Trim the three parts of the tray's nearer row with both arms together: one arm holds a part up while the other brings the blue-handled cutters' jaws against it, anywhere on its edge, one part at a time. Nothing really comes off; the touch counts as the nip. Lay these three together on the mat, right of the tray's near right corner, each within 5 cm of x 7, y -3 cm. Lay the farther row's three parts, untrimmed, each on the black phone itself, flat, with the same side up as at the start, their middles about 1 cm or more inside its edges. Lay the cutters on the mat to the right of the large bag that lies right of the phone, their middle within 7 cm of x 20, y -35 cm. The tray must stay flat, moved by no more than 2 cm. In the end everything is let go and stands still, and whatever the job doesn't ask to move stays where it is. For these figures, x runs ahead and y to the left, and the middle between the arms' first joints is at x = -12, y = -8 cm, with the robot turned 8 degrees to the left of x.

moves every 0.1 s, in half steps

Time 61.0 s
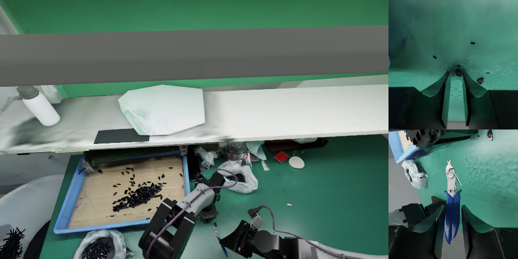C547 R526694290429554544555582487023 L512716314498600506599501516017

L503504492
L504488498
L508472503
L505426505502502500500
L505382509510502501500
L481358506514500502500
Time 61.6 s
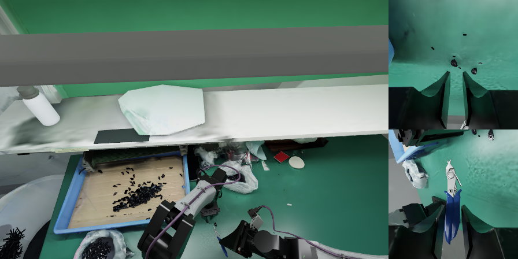C547 R526694290429554544555583487023 L514707316499600509599500515017

L457346507518500504500
L425390503513498506500
L403438500505500507500
L389474501501500508500
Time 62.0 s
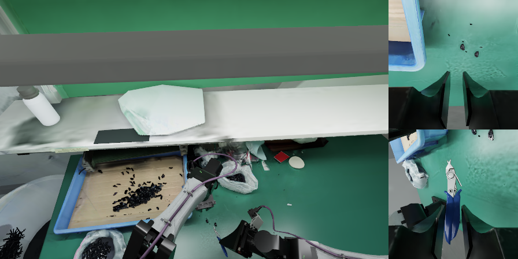C547 R526694290429554544555583487023 L505692318499598518599498517017

L416490496497504506500
L424492497500508504505
L421488502504508502505
L409488505506506501500
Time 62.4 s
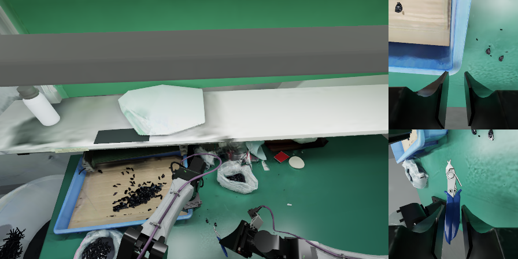C547 R526694290429554544555583487023 L492692318496599517598501517022

L431486508508506499500
L436486512508508497500
L434488514509510495500
L419490518511508495500
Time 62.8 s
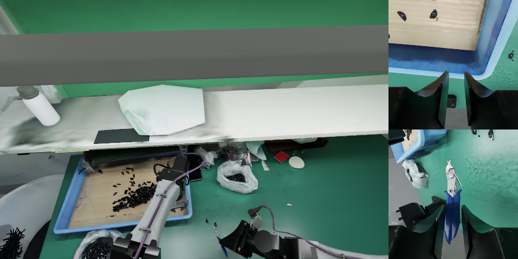C547 R526694290429554544555583487023 L479692319494598517598503518022

L440490517511508495500
L445488518513510494505
L441488521513510494505
L425488521513510492500
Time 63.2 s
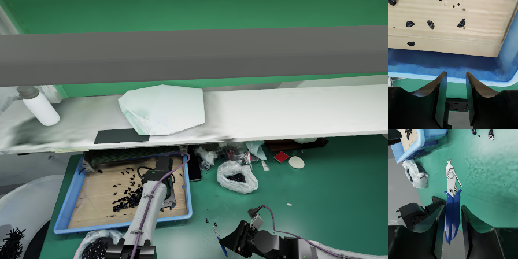C547 R526694290429554544555583487023 L470692320494598518598503517026

L443488521513508494500
L445488521513512494500
L441490523515512494500
L424492525515510494500
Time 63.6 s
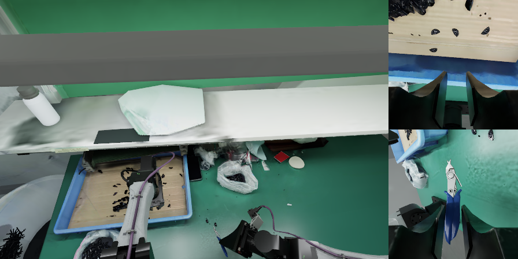C547 R526694290429554544555583487023 L457692321495598521598502518026

L441492525515508494500
L457512519501510494500
L466532514489512491500
L475550505477508489500
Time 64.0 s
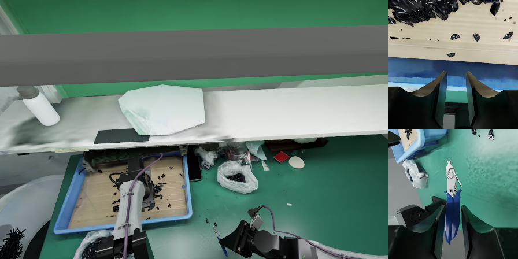C547 R526694290429554544555583487023 L449696320496599516599501516026

L484550498475506491500
L496540500477504493500
L498520504487504494500
L496514502488502497500
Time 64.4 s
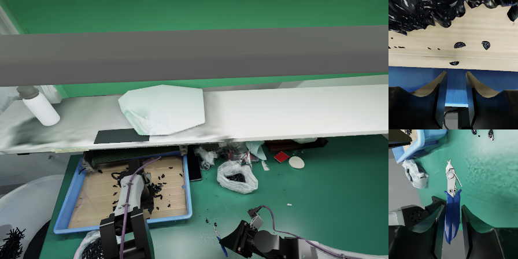C547 R526694290429554544555583487023 L448704319499600504599500515026

L496512498488502497500
L497514496486502496500
L497514494484500496500
L497512494486500496500
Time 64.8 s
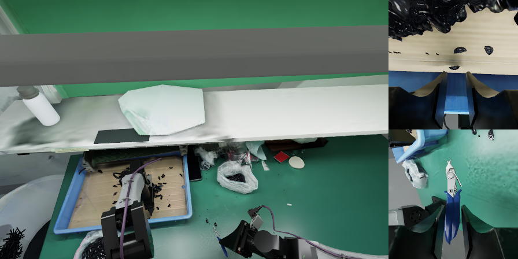C547 R526694290429554544555583487023 L448708319501600499599500515026

L497508492486500496500
L499508490486500498500
L499508490484500498500
L499504492488500499500
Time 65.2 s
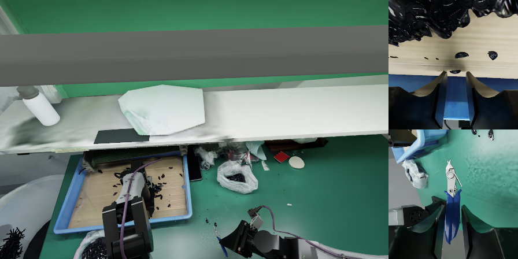C547 R526694290429554544555583487023 L448710318501600494599500515026

L501498494490500497500
L500494496492500497500
L500494496494500497500
L500494496494500497500
L501494494494500497500
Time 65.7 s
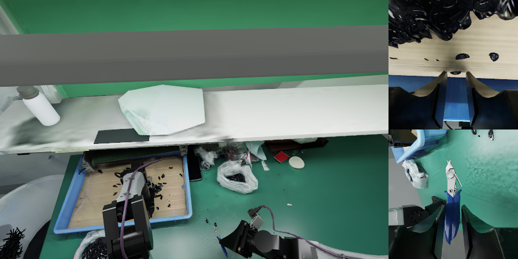C547 R526694290429554544555583487023 L447710318501600493599500515026

L500494496494500497500
L500496496
L500498496
hold
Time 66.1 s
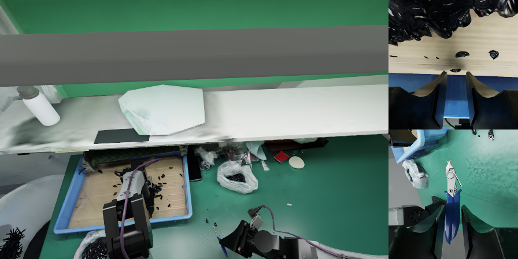C547 R526694290429554544555583487023 L448710317501600490599500515026

hold
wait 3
L498504498
L497508494
L499510494
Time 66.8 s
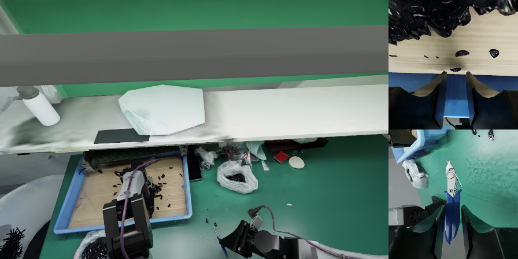C547 R526694290429554544555583487023 L448710317502599490599500514026

L499510494
L499514494
L499516494
L499520494
L498522498
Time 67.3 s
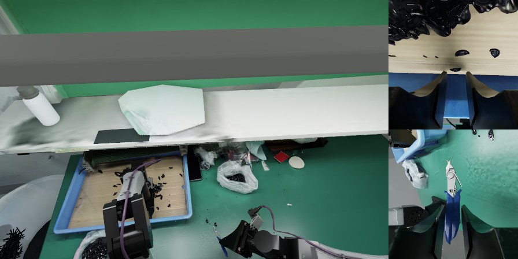C547 R526694290429554544555583487023 L448710316502599489599500514026

L498522500
L498518500
L498516500
L498514500
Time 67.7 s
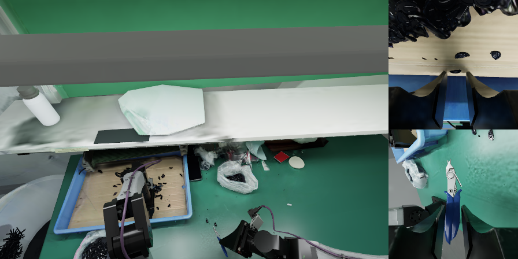C547 R526694290429554544555583487023 L448711316502599489599500514026

L498514502
L498510502
L498506504
L498506504
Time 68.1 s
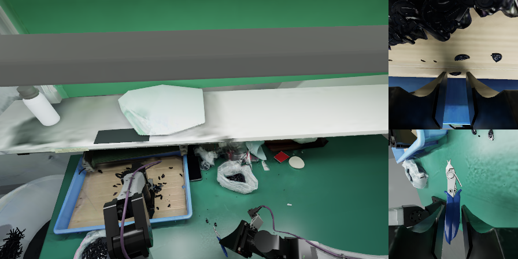C547 R526694290429554544555583487023 L448712316502599489599500514026

L498506504502500500481
L498506502502500500481
L496504502502500502489
L496504502502500502494
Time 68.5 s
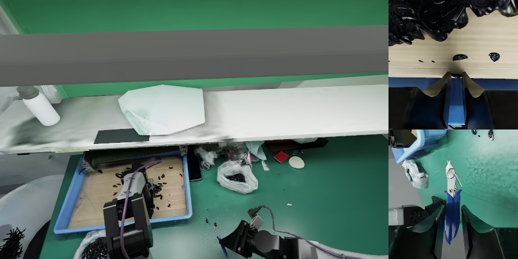C547 R526694290429554544555583487023 L448712316503599489599498514015

L496504500500500502494
L496504500500500502494
L495476511516500504490
L493448523530500506490
L493444525530500506490
L494422535540500505490
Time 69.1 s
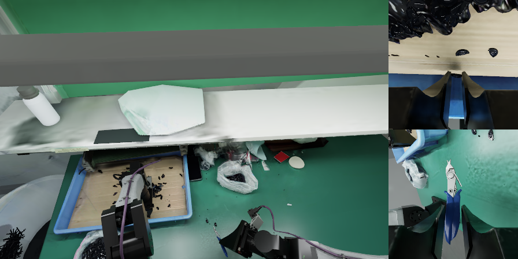C547 R526694290429554544555583487023 L447708318500600499599500514015

L497410538542500503490
L500422530536500502490
L516418532538502501490
L528416536540502499490
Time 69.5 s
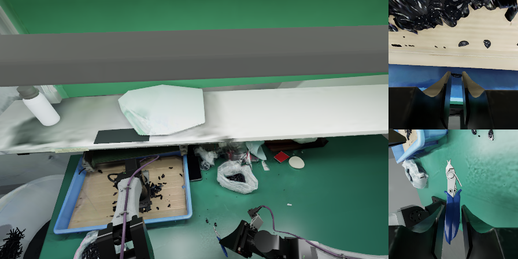C547 R526694290429554544555583487023 L446699321497599514599501515015

L557428527531502498490
L584444520517500496490
L603464513505498495490
L602474502497492494490
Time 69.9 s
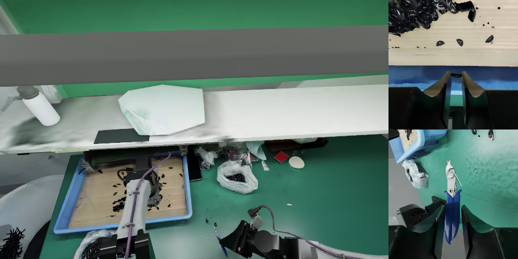C547 R526694290429554544555583487023 L458694324498598522600500509015

L595474495495486495490
L594474491492484497490
L594476491492484499490
L594478491490486499490
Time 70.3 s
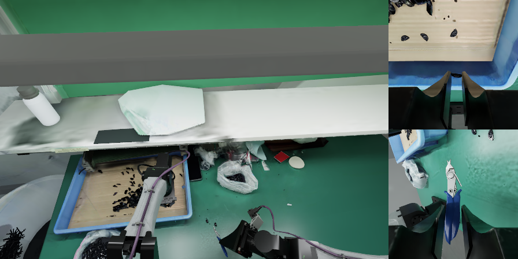C547 R526694290429554544555583487023 L471693324500598519600498510015

L590482489488484499490
L590482489486484498490
L590480489488484501490
L592480487488486501490
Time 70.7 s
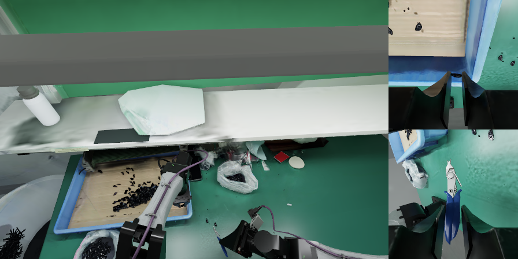C547 R526694290429554544555583487023 L488694323500599513599498511015

R497498508 L591482485488486501490
R496496516 L591484485486484500490
R493490521 L589486485486484500490
R490490519 L583490482486486500490
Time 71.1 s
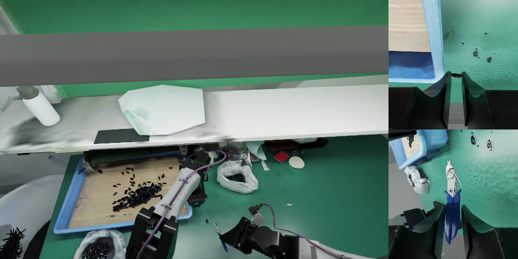C547 R527694294431554547555583485023 L502695323500600508599499513015

R486488512500494500490 L573492479486488500490
R485484506500492502490 L561492479488488501490
R483478504502492504490 L551492482490488501490
R483474504501492506490 L542488483490490499490
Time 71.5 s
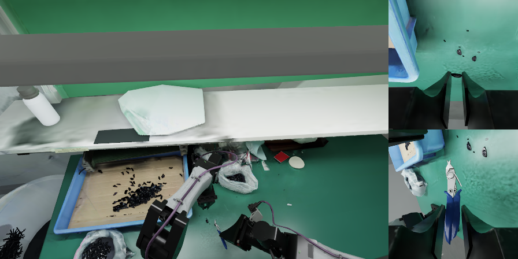C547 R527695296431556547556581485023 L511697322498600505599501515015

R481474504501494506490 L536488484492490499490
R484474502501494506490 L530484484492492499490
R481472506501494506490 L524484483492494499490
R482468512501496506490 L518482486492494499490
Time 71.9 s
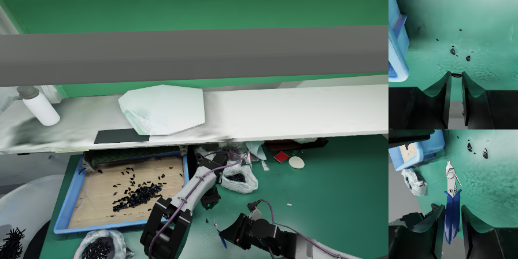C547 R527695297431556546556581485023 L513697322498600504599501517015

R480468516501496506490 L514482486492496499490
R480464516503494506490 L512482485494496497490
R478464511503494506490 L512480485494496497490
R479466506503494508490 L510480483494496497490
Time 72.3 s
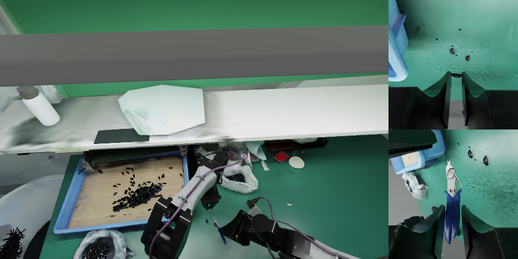C547 R527694300432557546557581484023 L514697321498600503598502518015

R480468502503492508490 L510482487494496497490
R484470500503494506490 L507488489
R484472500501494506490 L503492492
R486474500501496506490 L500496496
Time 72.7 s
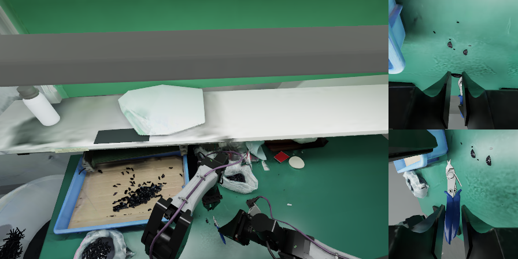C547 R526694300431556546556581485023 L515695320499600501598501519015

R486474500501496506490
R488476501502496504490
R492484501
R496494502
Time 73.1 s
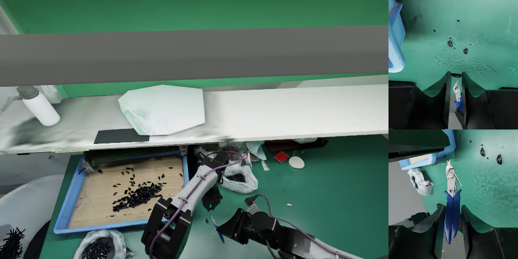C547 R525691300429554545555583487023 L515695320499600500598501519015

hold
hold
hold
hold
R499498508
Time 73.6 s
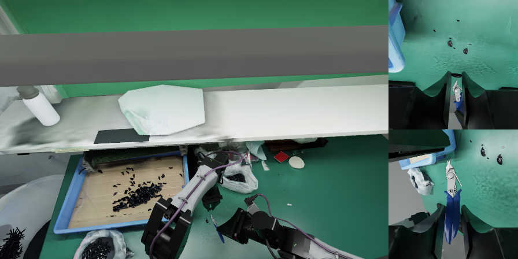C547 R524691300429554545555583487023 L515695320499600500598501519015

R496496516
R496494520
R494490515
R493488509
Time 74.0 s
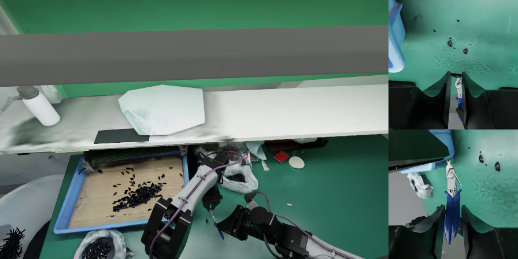C547 R524691303430555545555582486023 L515695320499600500598501519015

R493490505
R494492503
R496494502
R495494505
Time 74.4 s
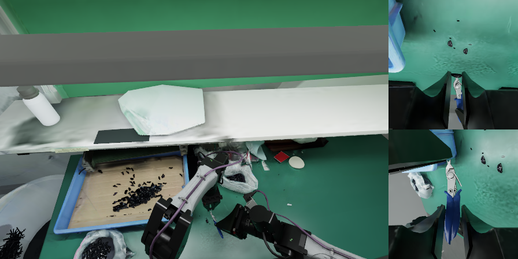C547 R524690304429555545555582486023 L515695320499600500598501519015

R497492510
R497492512
R495490509
R495490505
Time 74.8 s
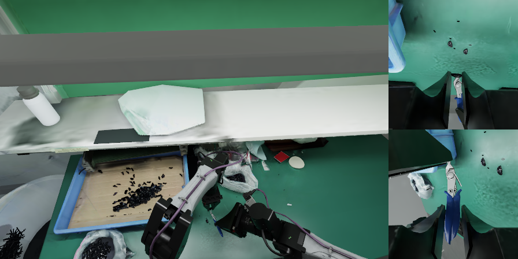C547 R524690305429556544556582486023 L515695320499600501598501519015

R495490505
R497492506
R498494504
R498496502
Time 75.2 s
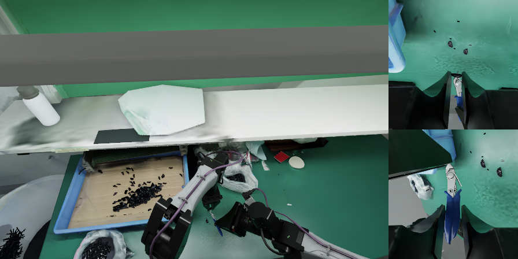C547 R524691305430556544556582486023 L515695320498600501598501519015

R498494500
R498496500
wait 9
R504504482
R509510463
R513516443
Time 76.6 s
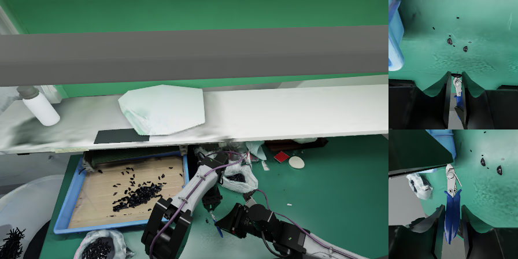C547 R524690303430555545557582488023 L515695318500600498598501519015

R516522433 L499502506
R520530438 L501532510510502503490
R534560456493512491490 L502560502507504505490
R540578473490516483490 L499576494505506507490
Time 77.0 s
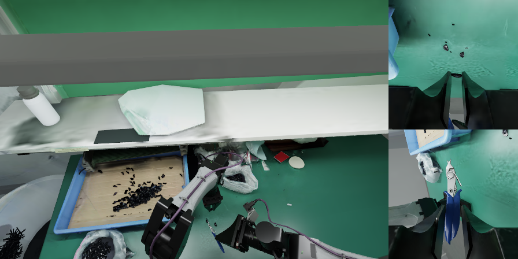C547 R522686291422547540549587494023 L516699320501600501598499519015

R537574490492518481490 L501576492503506506490
R534564506494518481490 L502568498505504505490
R531558512496516483490 L502564500503504504490
R529556512496514483490 L498562496501504506490
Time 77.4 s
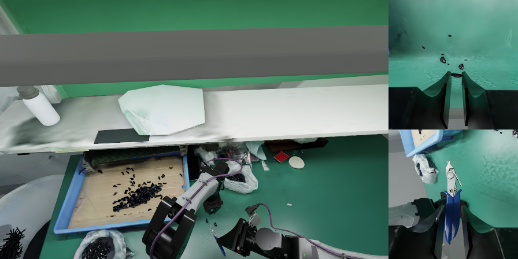C547 R523688290424549543550586491023 L518706320502600505599497517015

R527554507496510485490 L497556494499504508490
R526556505496510485490 L493552491497502508490
R522546503496506485490 L491548489495502509490
R514528504497504490490 L489546489495502509490
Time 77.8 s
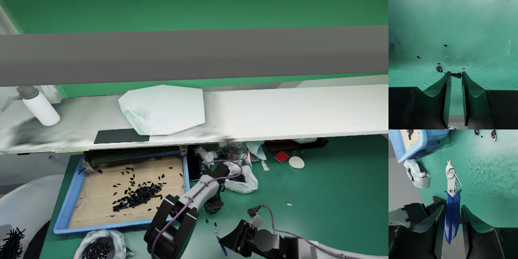C547 R526693291428554544555583488023 L518710321503600507599496516015

R506510503 L488548486493502509490
L486548484493502509490
L486544482493502509490
L486536482493502509490
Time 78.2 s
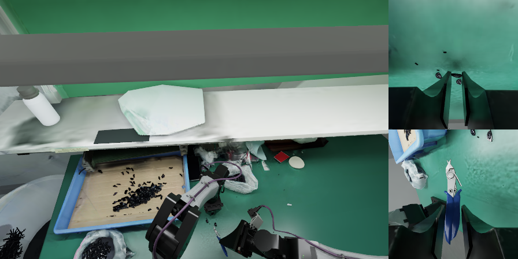C547 R527694291429555544555582487023 L519713321503600507599496516015

L486530484493502509490
L486528484493502509490
L486528482493502509490
L486528482493502509490
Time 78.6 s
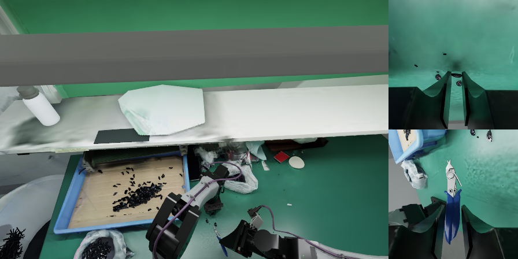C547 R527694291429555544555582487023 L518714321502600507599497516015

L488524482493502509490
L491514489495500505490
L495504495
L495504495
L497504496498500504514
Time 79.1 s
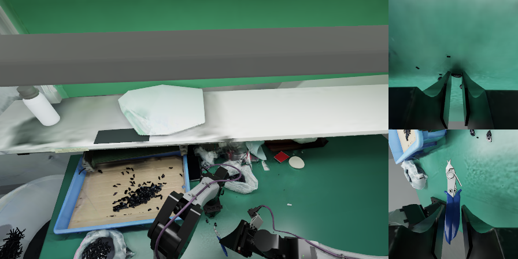C547 R527694291429555544555582487023 L517716319500600505599499516015

L497504496498500504510
L497504496498500504508
L498504496
L498504496
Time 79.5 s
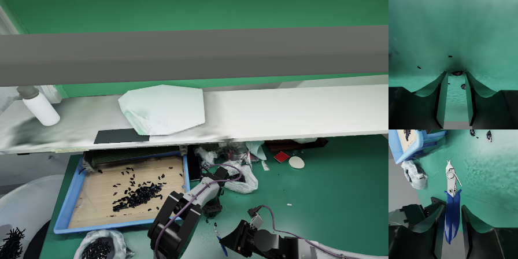C547 R527694291429555545555582487023 L517716319499600505599500516024

L498504496
L502488498
L504472502
L503428506504500502500
L501386508510500503500
L487362508516500504500
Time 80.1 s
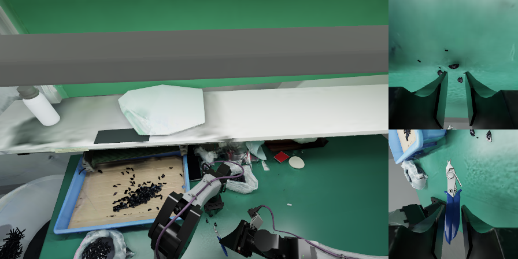C547 R527694291429555545555582487023 L518710321498600507599501515024

L471344505520502502500
L441372505520516502500
L419408506516530502500
L399448506512540503500
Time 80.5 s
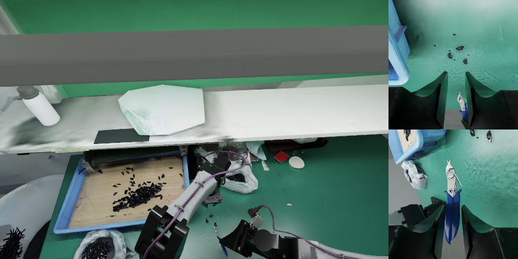C547 R527694291429555545555582487023 L513694324500599517600499507024

L388472507509544505500
L417480504510538503500
L430476514514542498500
L431472522519544494500
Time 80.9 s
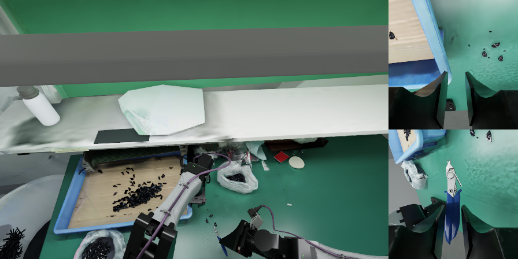C547 R527694291429555545555582487023 L499694323498599516600503492024

L441472521517538494500
L437472525519540492500
L439474525519544490500
L449478518517540490500
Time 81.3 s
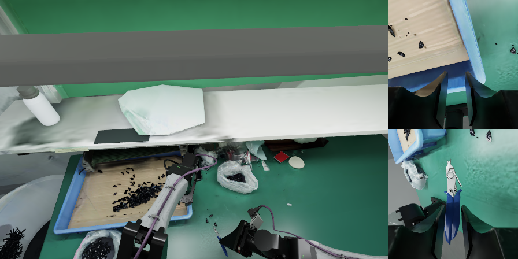C547 R527694291429555545555582487023 L485694326501598520596505474024

L443476523519542490500
L441478525521548491500
L455478521519540490500
L459500521515534490500
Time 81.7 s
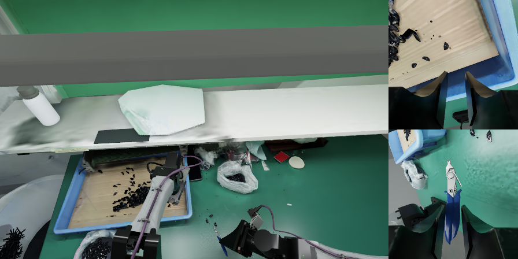C547 R527694291429555545555582487023 L475695328505598522591504459024

L473518521513532490500
L482522518511526489500
L490528519509518489500
L504528521509512491500
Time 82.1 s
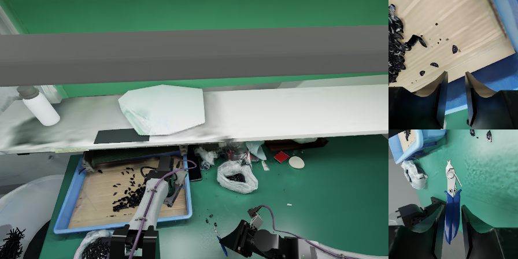C547 R527694291429555545555582487023 L471699328509597522587503450024

L508532517505508491500
L508528515505504491500
L508520517505504491500
L508516517505502491500
